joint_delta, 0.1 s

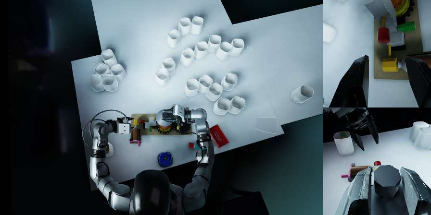R joints -62 -31 13 36 24 14 79, 364 -33 206, 9 96 -26, 100 -9 1, 32. L joints -41 49 -7 13 3 -5 -75, 345 135 136, 33 -70 -64, -89 0 -46, 42. Camera 77 -22 1150, 33 0 -94, -1 -100 0

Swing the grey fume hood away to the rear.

R501499503501501500499499 L498499501505497497499501
